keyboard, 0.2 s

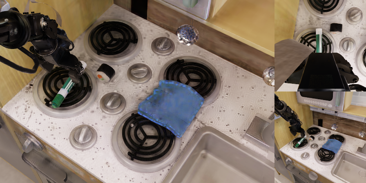R -141 566 441, 11 96 24, 91 0 -41, 49. Camera 659, 0 82 57, 100 0 0

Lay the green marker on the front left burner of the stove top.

> a1 r7 s2
